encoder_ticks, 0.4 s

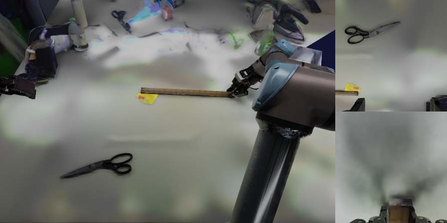R joints 70 -42 73 -110 -61 -111, 754 -301 18, 2 52 -86, -100 3 0, 31. L joints 71 -127 113 -102 -82 -15, 368 358 420, 46 -1 -89, 2 100 -1, 88. Camera -11 -18 842, 62 1 -79, 2 -100 0
2845,1568,2878,798,1351,789,31,2857,605,3332,889,1111,1872,88

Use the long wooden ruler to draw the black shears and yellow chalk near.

2845,1560,2887,806,1338,762,0,2857,605,3332,889,1111,1872,88
